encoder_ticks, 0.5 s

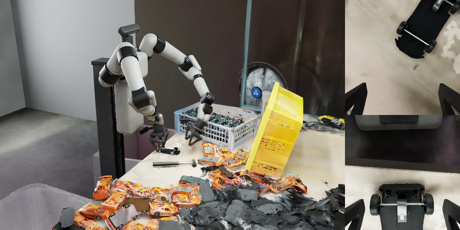R joints -50 31 -113 -121 -66 19 -66, 153 11 25, 10 2 -100, 3 100 2, 79. L joints -52 37 -77 -89 -7 -21 -69, 307 27 75, -45 -26 -85, -52 86 1, 74. Camera 806 -1664 864, -31 89 -34, 94 33 0
1481,2399,762,675,1295,2267,1295,79,1461,2466,1167,1034,1974,1814,1267,74

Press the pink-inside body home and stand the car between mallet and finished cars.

1432,2643,914,594,1489,2047,1517,86,1383,2526,1128,870,2093,2342,1395,76
